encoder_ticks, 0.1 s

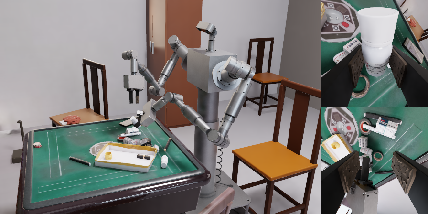R joints 143 -116 -72 -99 11 129 83, 418 -100 230, 11 32 -94, -82 -50 -27, 46. L joints 56 92 -42 -107 -14 63 -65, 437 12 132, 46 -57 -68, -40 -82 41, 34. Camera 902 1674 862, -33 -88 -34, -94 35 0
3678,725,1232,921,2172,3515,2991,46,2681,3092,1569,828,1887,2767,1309,34

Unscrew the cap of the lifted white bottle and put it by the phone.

3709,701,1202,979,2161,3467,3028,45,2675,3005,1657,793,1983,2693,1451,24
